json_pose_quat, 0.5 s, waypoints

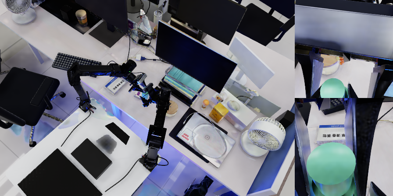R 289 3 184, 3 90 -43, 100 -3 0, 71. L 292 0 222, 13 -90 -41, -99 -15 2, 25. Camera -294 -482 1535, 37 29 -88, 66 -75 3
{"right": {"position": [0.289, 0.003, 0.184], "rotation": [0.369, -0.609, -0.589, -0.383], "gripper": 0.071}, "left": {"position": [0.292, 0.000, 0.222], "rotation": [0.362, 0.640, -0.541, 0.407], "gripper": 0.025}}

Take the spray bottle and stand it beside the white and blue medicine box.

{"right": {"position": [0.287, -0.032, 0.199], "rotation": [0.369, -0.612, -0.587, -0.379], "gripper": 0.088}, "left": {"position": [0.290, 0.000, 0.224], "rotation": [0.366, 0.635, -0.543, 0.410], "gripper": 0.000}}
